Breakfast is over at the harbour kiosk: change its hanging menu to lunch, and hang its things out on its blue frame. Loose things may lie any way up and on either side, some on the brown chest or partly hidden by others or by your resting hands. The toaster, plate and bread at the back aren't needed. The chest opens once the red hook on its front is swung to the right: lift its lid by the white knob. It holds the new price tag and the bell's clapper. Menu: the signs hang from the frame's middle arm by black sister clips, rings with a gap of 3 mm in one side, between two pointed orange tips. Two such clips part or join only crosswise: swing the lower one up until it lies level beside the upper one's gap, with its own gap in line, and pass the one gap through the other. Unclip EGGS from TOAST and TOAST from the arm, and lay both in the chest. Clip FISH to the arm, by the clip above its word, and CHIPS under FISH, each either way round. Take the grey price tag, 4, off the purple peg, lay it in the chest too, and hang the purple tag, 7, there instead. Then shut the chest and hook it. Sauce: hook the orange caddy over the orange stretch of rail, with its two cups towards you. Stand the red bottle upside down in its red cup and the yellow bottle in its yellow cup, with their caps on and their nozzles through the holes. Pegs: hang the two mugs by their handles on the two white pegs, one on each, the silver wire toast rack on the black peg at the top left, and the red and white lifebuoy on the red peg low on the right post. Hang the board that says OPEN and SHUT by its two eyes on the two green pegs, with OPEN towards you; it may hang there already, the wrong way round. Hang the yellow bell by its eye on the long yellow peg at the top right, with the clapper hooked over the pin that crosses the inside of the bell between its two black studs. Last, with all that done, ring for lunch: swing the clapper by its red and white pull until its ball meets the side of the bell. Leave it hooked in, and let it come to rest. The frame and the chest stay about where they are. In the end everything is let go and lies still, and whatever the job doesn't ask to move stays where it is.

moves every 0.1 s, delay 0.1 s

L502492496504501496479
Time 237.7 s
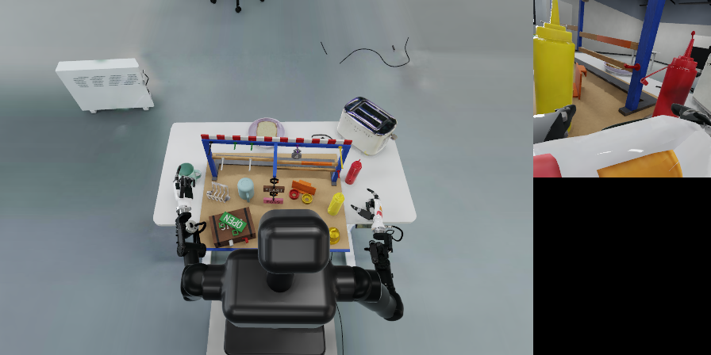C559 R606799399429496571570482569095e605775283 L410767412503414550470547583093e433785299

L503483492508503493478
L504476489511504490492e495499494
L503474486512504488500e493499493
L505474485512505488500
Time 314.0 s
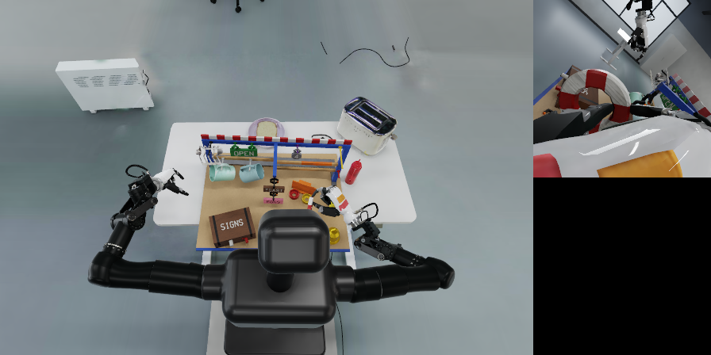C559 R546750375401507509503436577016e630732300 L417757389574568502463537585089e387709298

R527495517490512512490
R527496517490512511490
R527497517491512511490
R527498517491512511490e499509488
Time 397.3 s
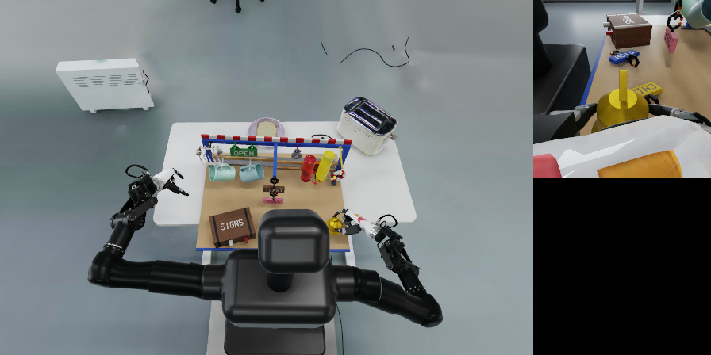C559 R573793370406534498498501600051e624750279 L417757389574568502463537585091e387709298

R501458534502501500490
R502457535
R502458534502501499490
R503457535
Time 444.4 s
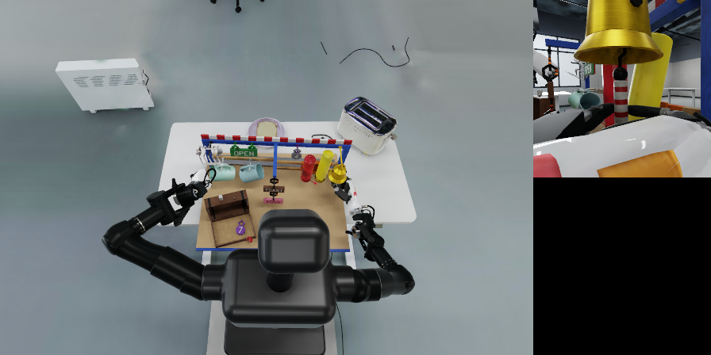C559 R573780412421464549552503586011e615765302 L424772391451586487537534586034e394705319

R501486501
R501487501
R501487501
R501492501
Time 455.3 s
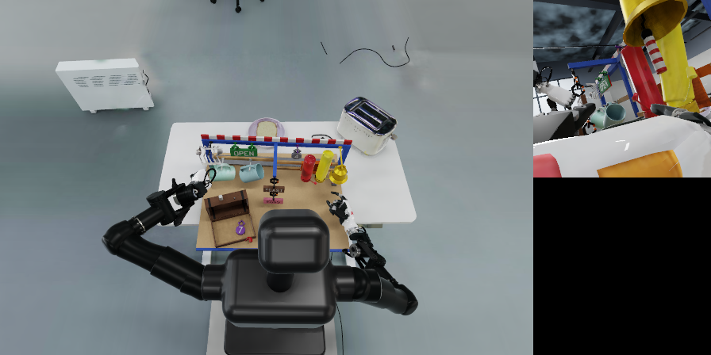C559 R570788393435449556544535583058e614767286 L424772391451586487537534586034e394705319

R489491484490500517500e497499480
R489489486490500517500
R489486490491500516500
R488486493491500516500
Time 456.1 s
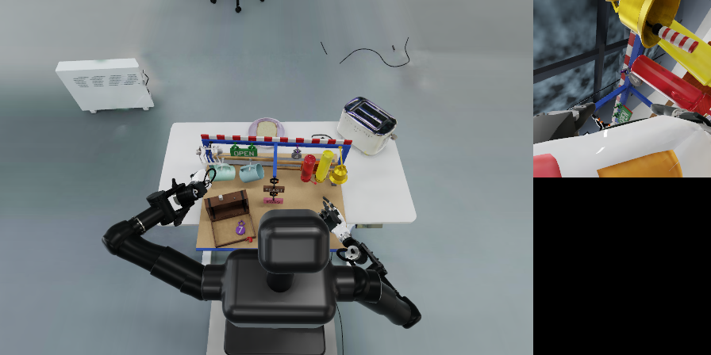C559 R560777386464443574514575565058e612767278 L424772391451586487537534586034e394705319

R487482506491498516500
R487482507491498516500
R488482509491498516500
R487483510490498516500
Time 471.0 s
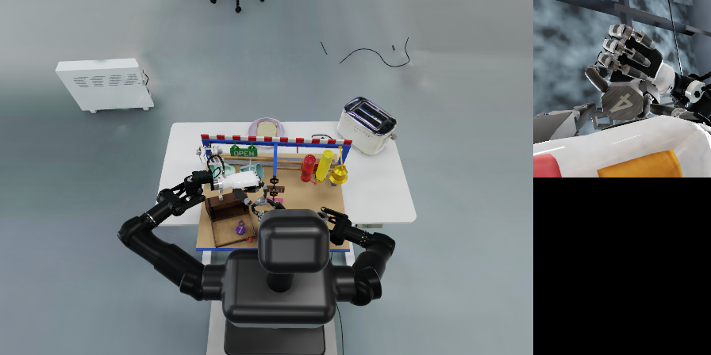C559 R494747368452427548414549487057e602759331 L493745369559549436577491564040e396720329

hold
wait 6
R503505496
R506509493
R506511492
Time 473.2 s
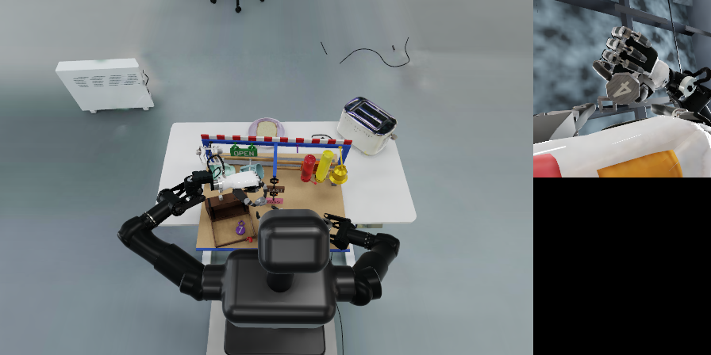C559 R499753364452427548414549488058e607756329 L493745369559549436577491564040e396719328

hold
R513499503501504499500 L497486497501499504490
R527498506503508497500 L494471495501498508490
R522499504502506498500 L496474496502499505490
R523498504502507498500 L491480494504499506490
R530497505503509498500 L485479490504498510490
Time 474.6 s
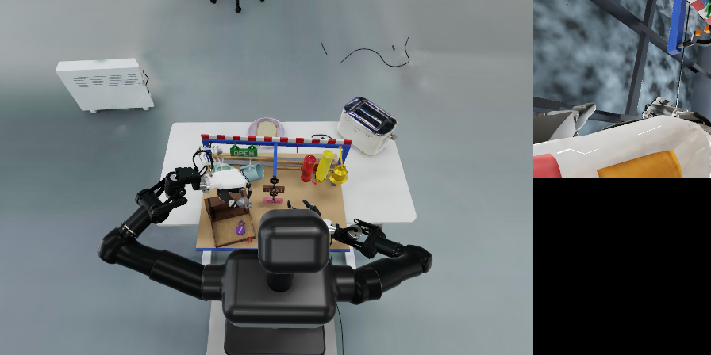C559 R530751371462425554420556522059e624743314 L478731360543574449571507570040e391707314

R535499508503511497500 L475524492505498510490
R521499504502506498500 L485515495503499506490
R520499503502506498500 L488518497502498505490
R528498505503509497500 L484527498503498507490
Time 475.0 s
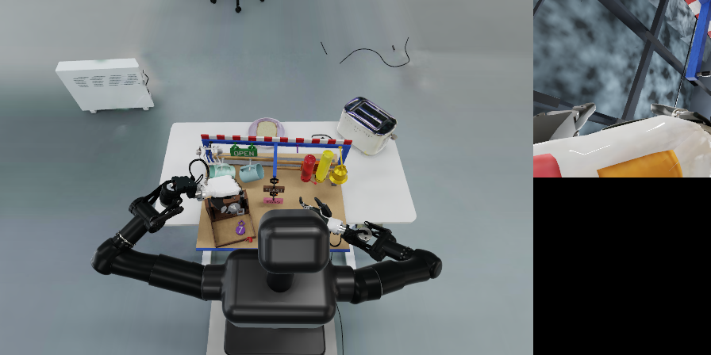C559 R541750374467424555425557533059e627738309 L470739358535582455569510572040e389707306

R533499507503510496500 L482532497503497508490
R521499504502507498500 L489521497501498505490
R522500505502507498500 L490522498501498505490
R528499506503509498500 L488529501502498506490
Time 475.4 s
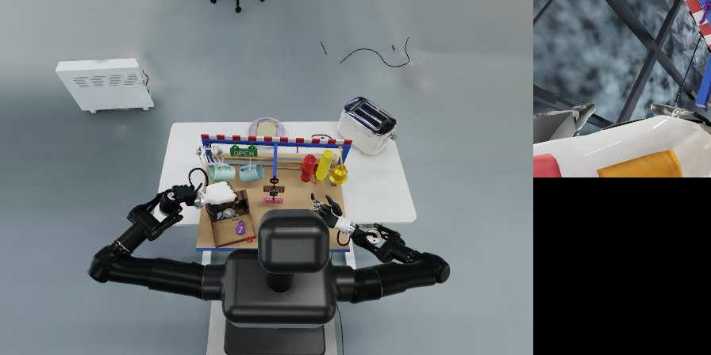C559 R553749377471422556432558545059e629733304 L464750358528588460565513575040e388708301

R534499508503511497500 L487534499502498506490
R522500504502507497500 L492523499501498504490
R522500505502507497500e502498489 L493524499500498504490
R529499506503509497500e502498487 L491531501502497505490
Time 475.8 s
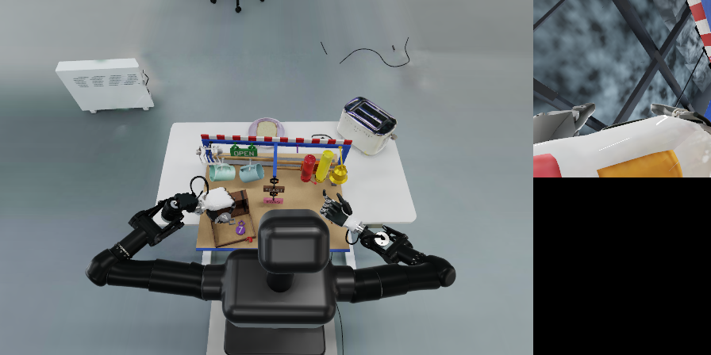C559 R564747380476421556441558556059e630730301 L459761359522591464561516577040e388708299

R535501507503510497500 L490536499501497505490
R522501505502507498500 L494524498500499504490
R522500505502507498500 L495524499500498504490
R528498506503509497500 L494531501502497504490
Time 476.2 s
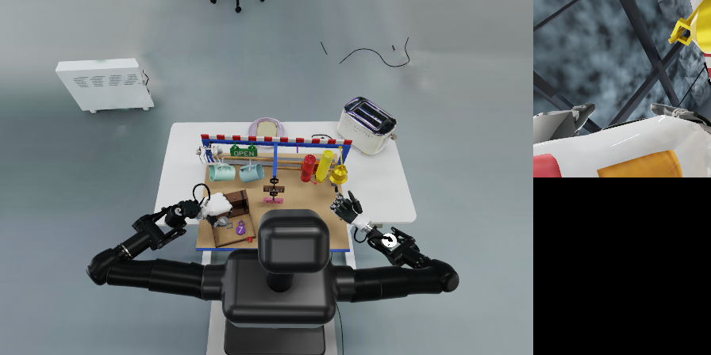C559 R575747382480419555450557565059e631728298 L456773360517593467557518580040e388709300

R534499508503511497500 L493537499501498505490
R522500505502507498500 L496525498500499503490
R520500504501506498500e500503491 L497524499500498503490
R524499505502507498500e500504490 L495531501502497504490
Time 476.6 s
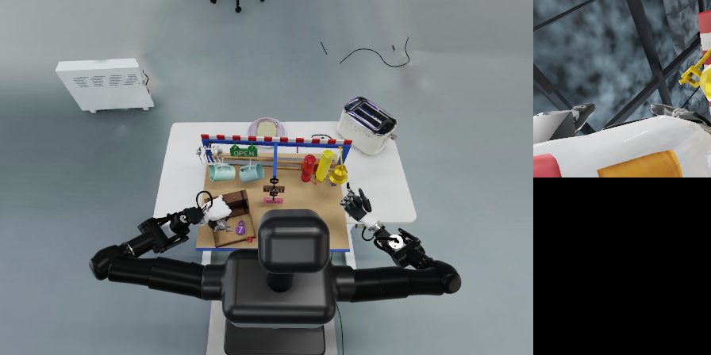C559 R585746385483418554459556572059e631727296 L454783360513595470554519582040e388711303

R528501506502509498500 L495537499502497504490
R519501504501506498500 L496525498500498503490
R514500503501504499500 L497523498500498503490e500516506
R514500503501504499500 L496525502502498503490e500518507
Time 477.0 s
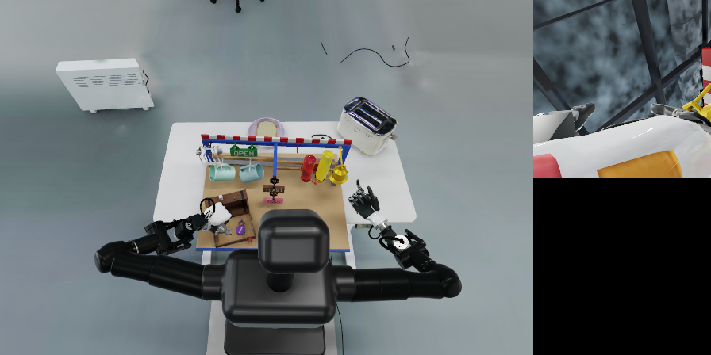C559 R594746387486417554468555577059e631728294 L452795361508596473550519584040e388715308

R513500503501504499500 L497526498500498502490
R510500502501504499500e500508493 L497520499500498502490
R507500501e499509492 L498513499
R503503499 L498511500500499501490
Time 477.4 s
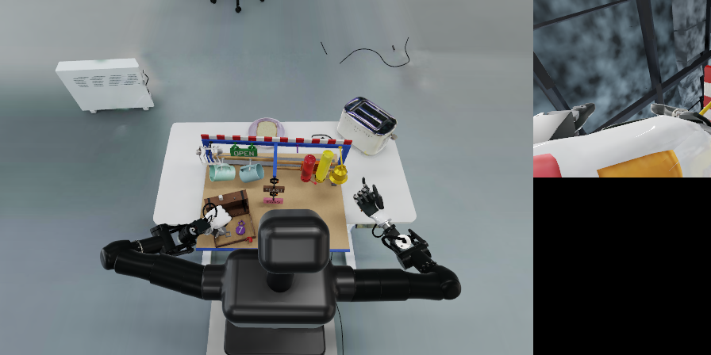C559 R598745388488416553473554580059e631729293 L451803361506597475547519586040e388721311

R501503500 L498510500
R500502500 L499509499500499501490
L499509500
L499509500500500502490
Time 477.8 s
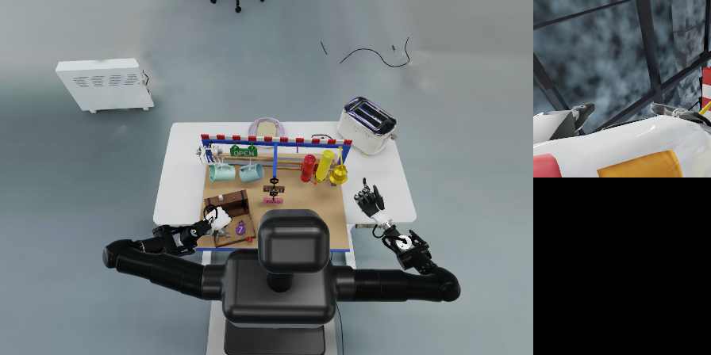C559 R599745388488416553473554580059e631730292 L450807361505597476546519587040e388723312

Re499508494 L499508500
Re499509493 L499508499501499501490
L498505499
L500503498
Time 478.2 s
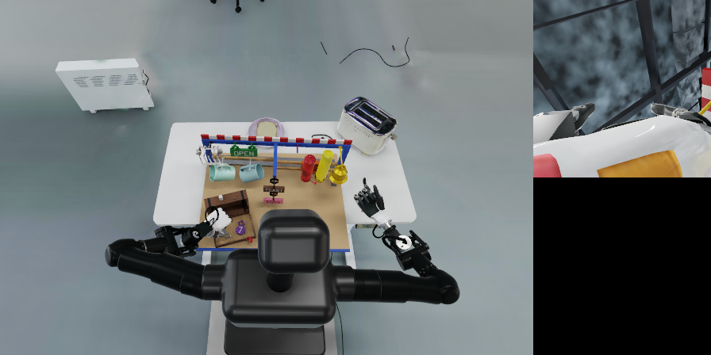C559 R599746388488416553473554580059e631731290 L450810362503597477545519587040e389725313

hold
hold
hold
hold
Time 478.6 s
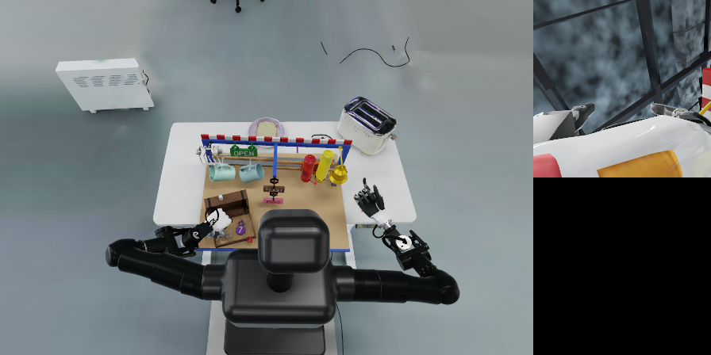C559 R599745388488416553473554580059e631732290 L450810361503597477545519587040e389725313

hold
hold
L499507500
L499512500
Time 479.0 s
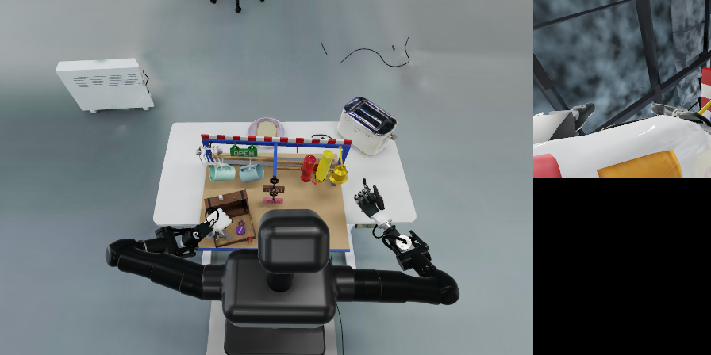C559 R599746388488416553473554580059e631732290 L450811362503597477545519587040e389726314

L499513499
L499510500
L499508500
L499507500
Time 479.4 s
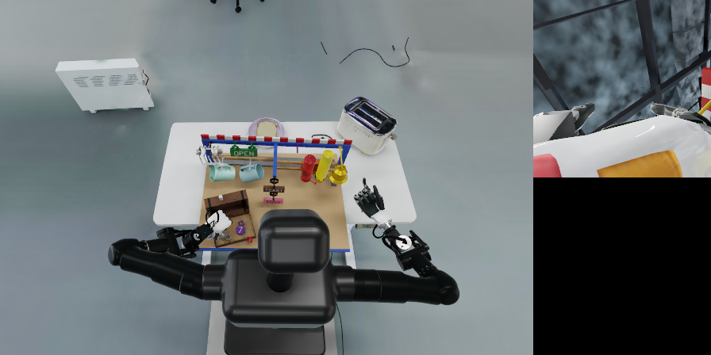C559 R599746388488416553473554580059e631732290 L449815361503597477545519587040e390728315

L499507499
L499508500
L500507500
L500504500
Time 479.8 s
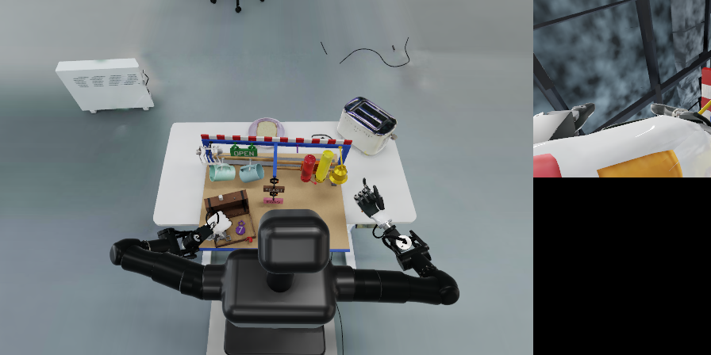C559 R599746388488416553473554580059e631732290 L449818361503597477545519587040e390730315

hold
hold
hold
L500500500500500500533
L500500500500500500533
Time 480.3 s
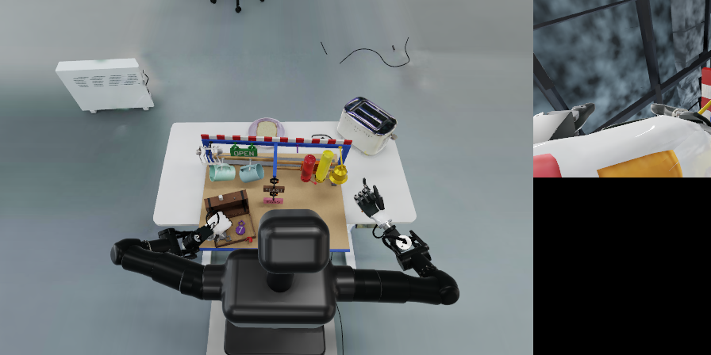C559 R599746388488416553473554580059e631732290 L449819361503597477545519587040e390730315

L500500500500500500521
L500500499499500500513
L500500499499500500512
L500500500500500500511
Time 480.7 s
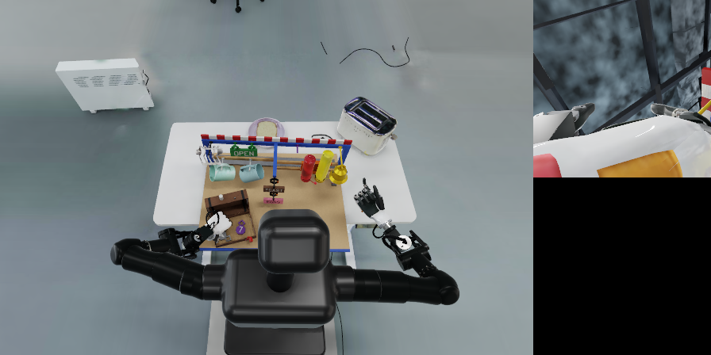C559 R599746388488416553473554580059e631732290 L449818362504597477545519587052e390730315

L500501500500500500510
L500501499500500500510
L499501499499500500509
L499501499499500500509
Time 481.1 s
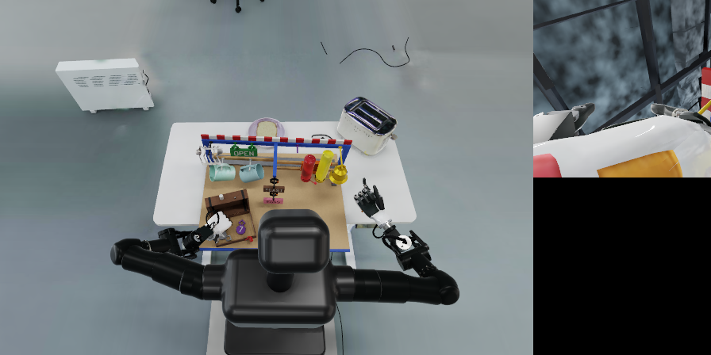C559 R599746388488416553473554580059e631732290 L449818362504597477545519587054e390730315

L499501499499500501509
L499501499500500501509
L499501499500500500509
L500501499499500500508
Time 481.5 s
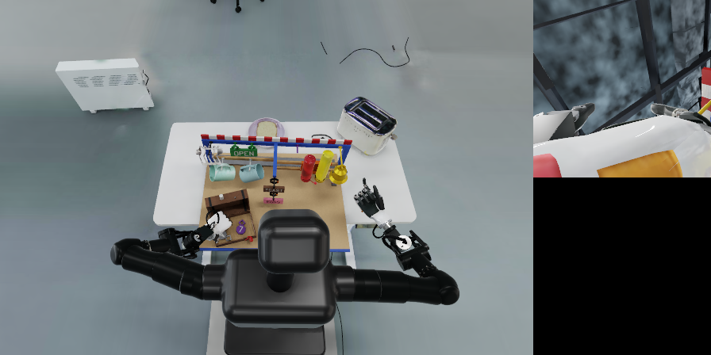C559 R599746388488416553473554580059e631732290 L449818362504597478545518587057e390730315

L499502499499500500506
L499502499499500501505
L499502498
L499502498
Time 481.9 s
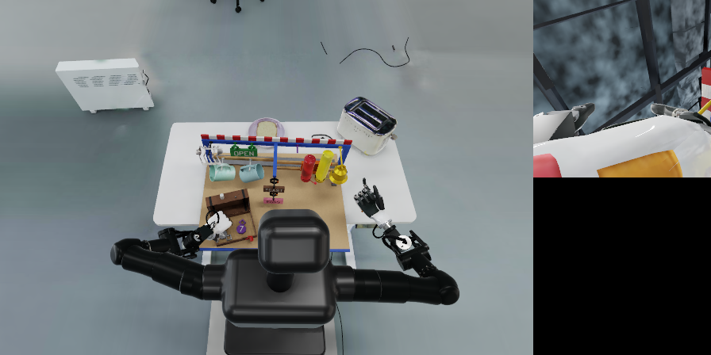C559 R599746388488416553473554580059e631732290 L449818362504597477545519587059e390730315

L499502498
L499502498
L499502498
L499502498
L499502498
L499502498
L498491494
L497481489
L502477488501502499500
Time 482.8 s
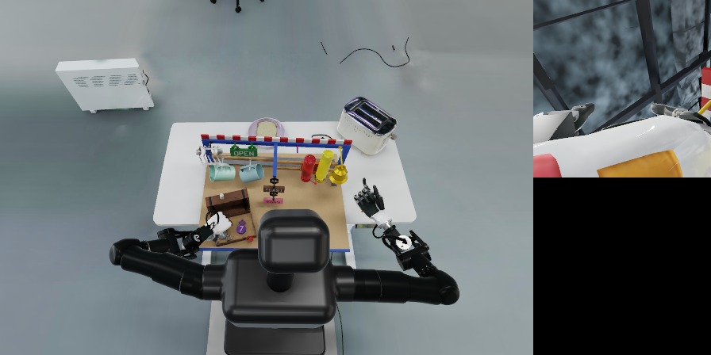C559 R599746388488416553473554580059e631732290 L449815359503597476545520587062e389728314

L508480489501504497500
L517489496501509495500
L524496504502513494500
L528500513503514493500
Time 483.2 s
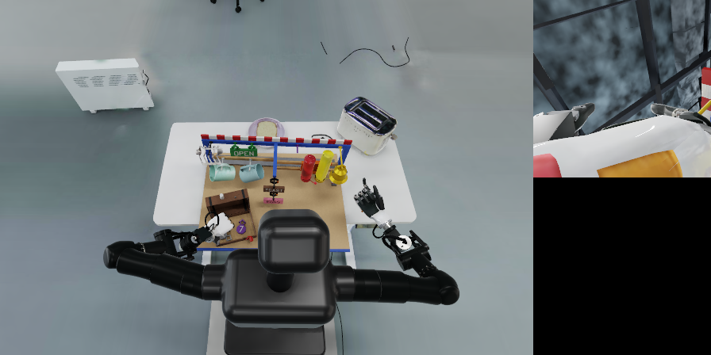C559 R599746388488416553473554580059e631732290 L455810357506597477556516581062e389725313

L527500518503513493500
L516499514502508496500
L512499513502506497500
L513499515501507497500
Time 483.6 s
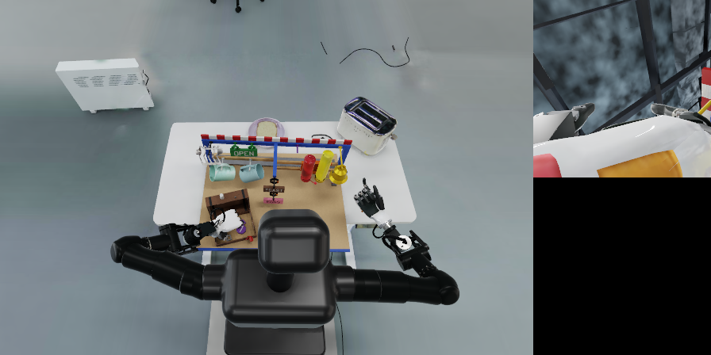C559 R599746388488416553473554580059e631732290 L463811362510597478568509572062e391729318

L512499515501506497500
L509498513502504498500
L505499507
L504499506501502499500
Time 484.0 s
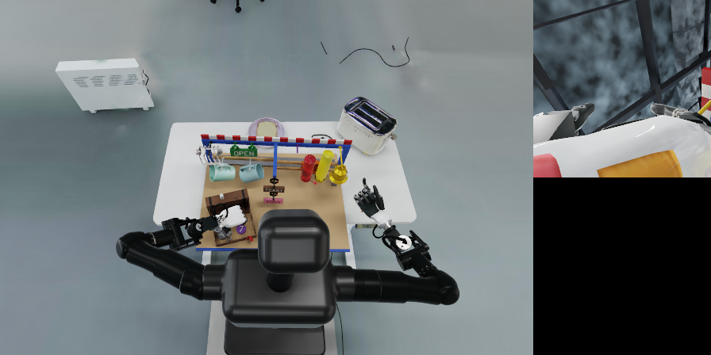C559 R599746388488416553473554580059e631732290 L467811367511597479573506568062e393731322

L504499507
L505498508501502499500
L505498508500503499500
L505499508500502499500
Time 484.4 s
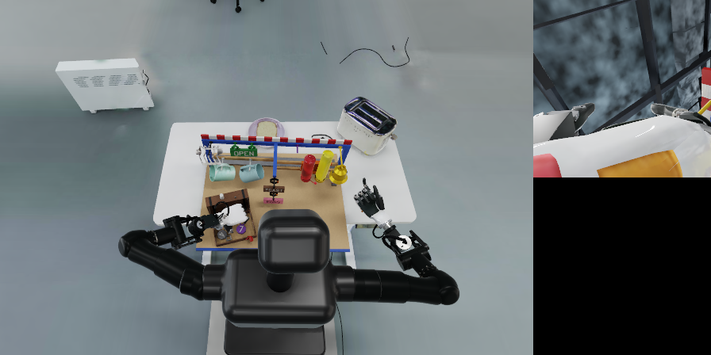C559 R599746388488416553473554580059e631732290 L468811369512597478575506565062e394732323

L505498508501502498500
L503498505
L501499503
hold
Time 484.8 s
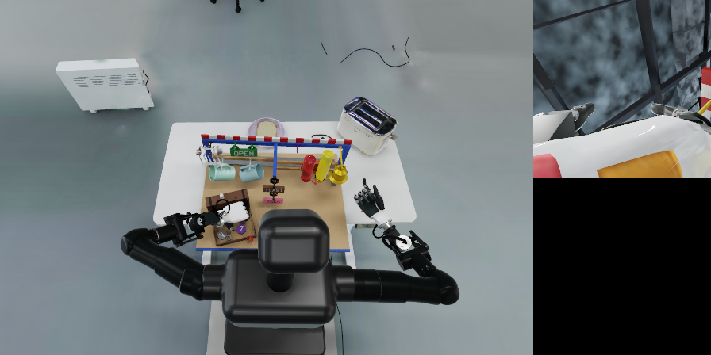C559 R599746388488416553473554580059e631732290 L469811371513597479577504564062e395733325

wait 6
L501506499
L501511497
L500510496
L500509496
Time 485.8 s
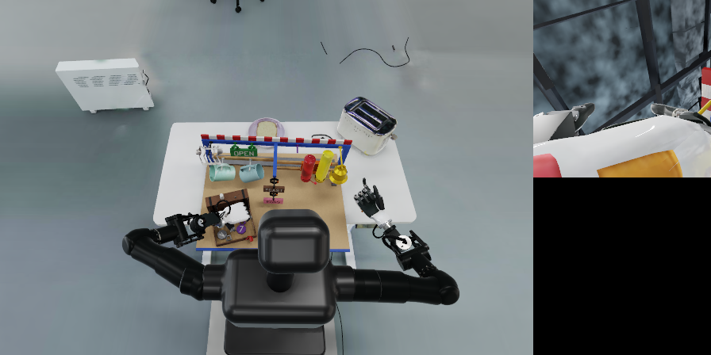C559 R599746388488416553473554580059e631732290 L470813371513597479577503564062e395734325

L500510497
L499510496
L499508497
L500508498
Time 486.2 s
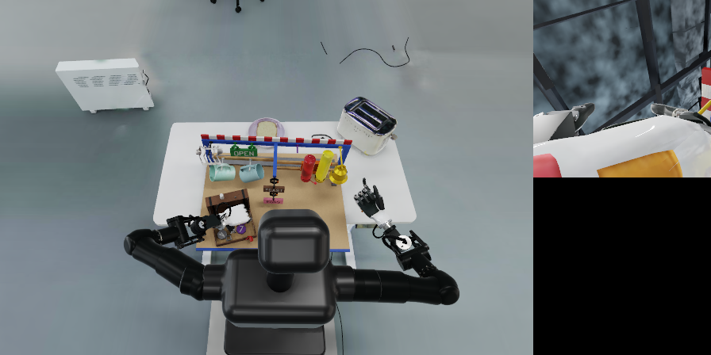C559 R599746388488416553473554580059e631732290 L470816370513597479577503564062e396736325

L500508497
L500508497e503499505
L500507497e503497506
L499503499
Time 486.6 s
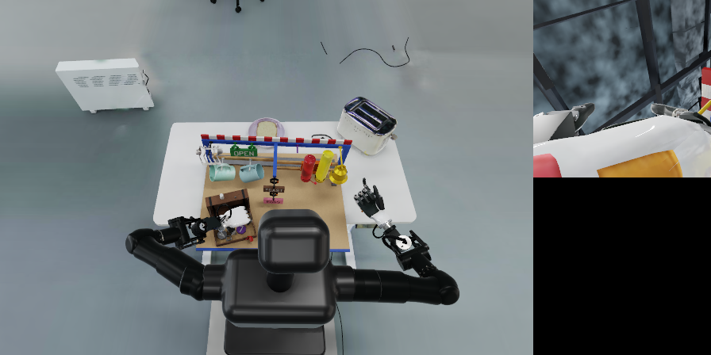C559 R599746388488416553473554580059e631732290 L471818369513597479577503564062e396737326

hold
hold
hold
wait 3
L500500500500500501460
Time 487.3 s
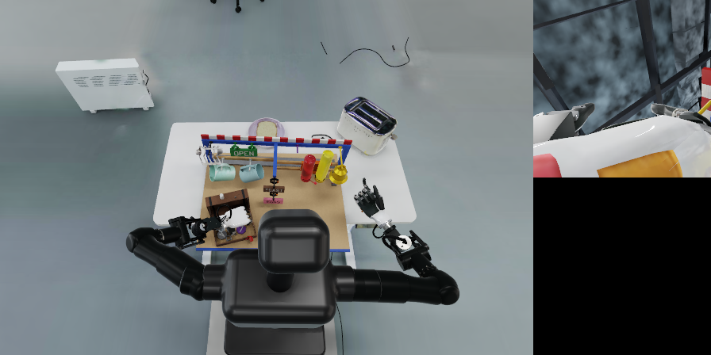C559 R599746388488416553473554580059e631732290 L471819369513597479577504564062e397736327

L500500500500500500460
L500500499500500500461
L500501499500500500466
L500501500500500500466
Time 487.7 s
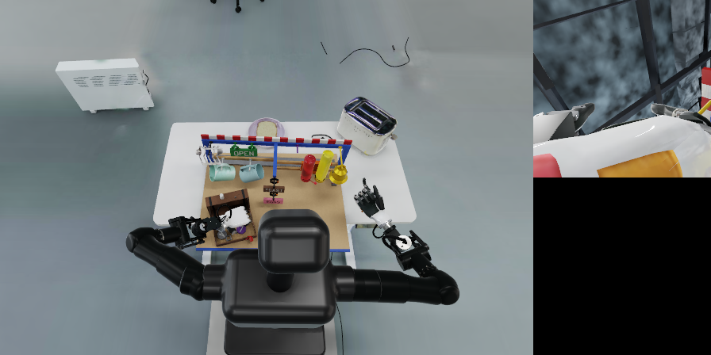C559 R599746388488416553473554580059e631732290 L470819369513597479577504564040e397736327

L500500500500500500466
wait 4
L500491500
L500481500
L500480502
L500483502
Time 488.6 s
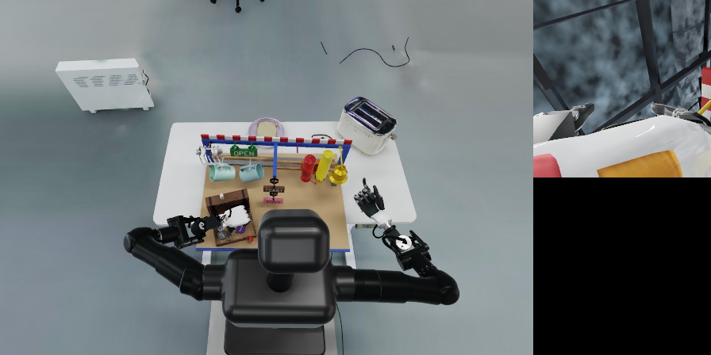C559 R599746388488416553473554580059e631732290 L470815369513597479577504564040e396734326

L500491501
L500496501
hold
hold
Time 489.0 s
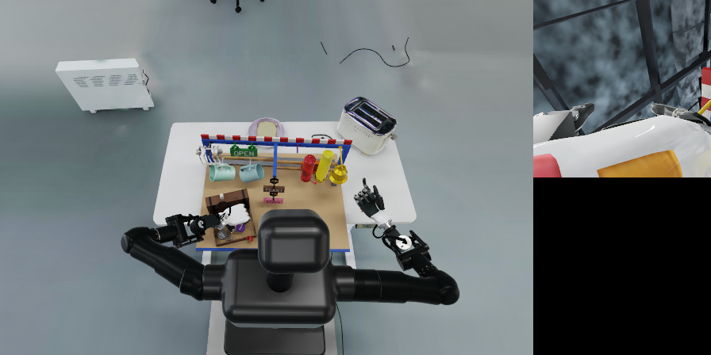C559 R599746388488416553473554580059e631732290 L470812369513597479577504564040e395731325

L503485495496497498490
L506471489492494495490
L510459487490493493490
L510455485488492492490
L511454487488492491490
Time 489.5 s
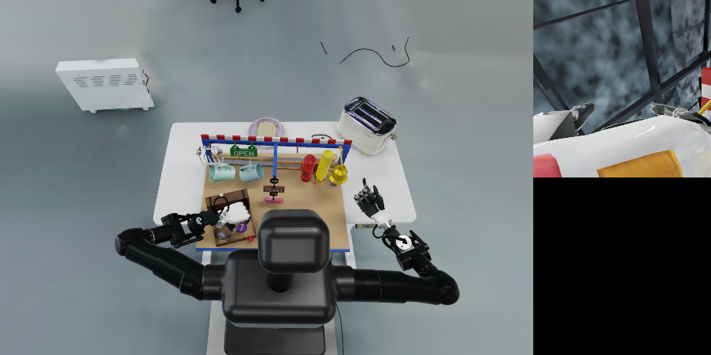C559 R599746388488416553473554580060e631732290 L473799364523592467570507571040e393726322

L510456488488492492490
L509459490488492492490
L509461492487492492490
L508464494486493492490
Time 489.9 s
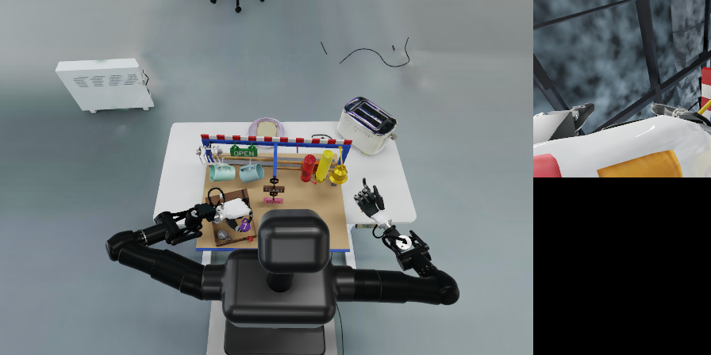C559 R599746388488416553473554580060e631732290 L478780358542577452561515578040e390718317

L508465495487493492490
L508467497487493493490
L508468497486494493490
L508470499486494492490
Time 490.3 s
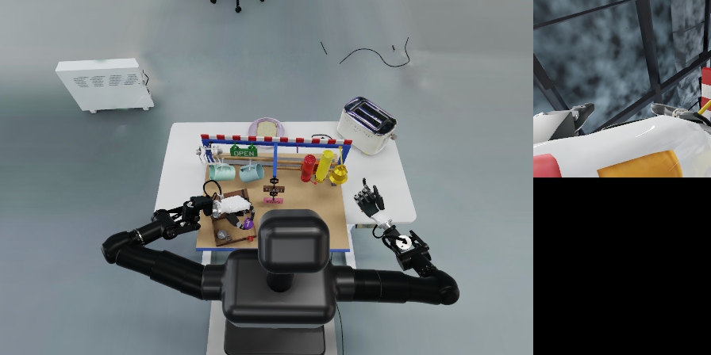C559 R599746388488416553473554580060e631732290 L482766355556559441556526579040e390715315

L507472500486494492490e500502500
L507474501485494493490e500503502
L507476501485494493490
L507477502485495493490
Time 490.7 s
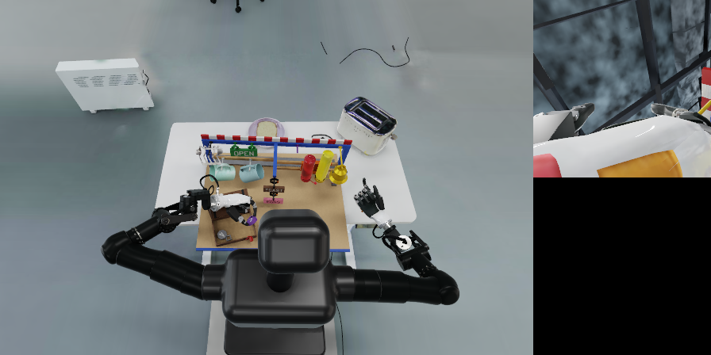C559 R599746388488416553473554580060e631732290 L486755354567537436553537576040e390715316

L507477502485495492490
L508478503485495492490
L508480503485496492490
L507481503484496492490
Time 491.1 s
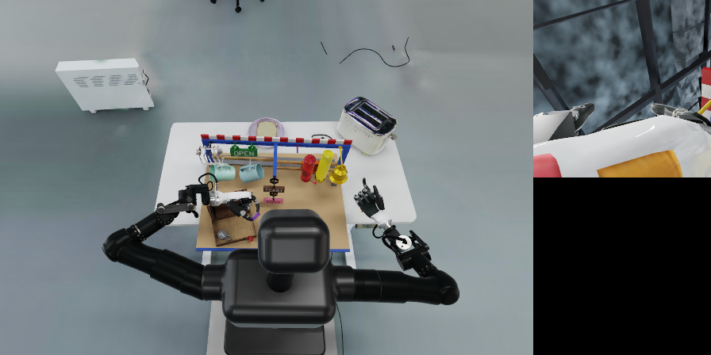C559 R599746388488416553473554580060e631732290 L489745355575512435553548570040e391715318

L507483504484496493490
L507484505484496493490
L507484504484496492490
L507486505484497492490
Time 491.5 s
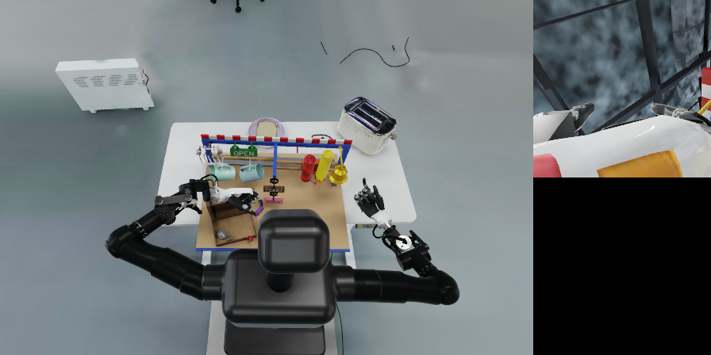C559 R599746388488416553473554580060e631732290 L492737356578487439556557560040e392715321

L508486506484497492490
L508487506484497492490
L508488506484497492490
L508490507484497492490
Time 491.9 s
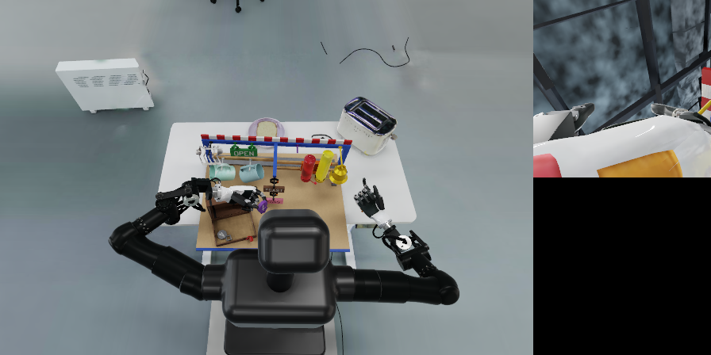C559 R599746388488416553473554580060e631732290 L496731358577463449562563548040e394716323

L507491507484497492490
L507491507483497492490
L508492508483498491490
L508493508484498491490
